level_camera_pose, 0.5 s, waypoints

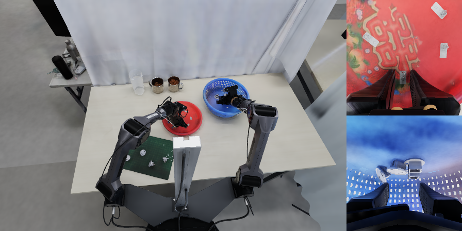R 324 917 717, -22 63 75, -96 0 -28, 49. L 19 950 539, 13 98 17, 81 -1 -59, 24. Camera 972, 0 85 53, 100 0 0
R581729429478563575404500472049 L505738385513598517581499441024

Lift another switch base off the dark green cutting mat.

R580722429478559578404502472050 L504731384513598516581499442025
